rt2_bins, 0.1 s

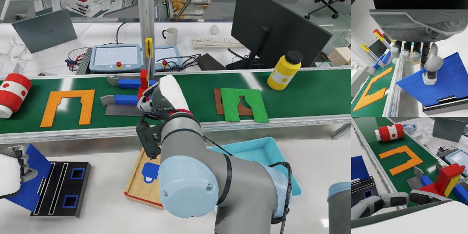R 553 65 375, 42 77 -48, 88 -47 0, 0, tips -24 112 197, -22 128 202, -33 93 138, -54 91 136, -77 93 132. L 410 441 199, 44 7 -90, 3 -100 -6, 3, tips 4 119 189, 7 138 192, 21 107 130, 41 110 127, 63 116 119. Camera 182 11 825, 56 -6 -83, -4 -100 5

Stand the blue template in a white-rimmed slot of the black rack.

0 128 128 128 128 128 128 255 128 128 128 128 128 128 128 128 128 128 128 128 128 128 128 128 128 126 128 128 128 255 128 128 128 128 128 128 128 128 128 128 128 128 128 128 128
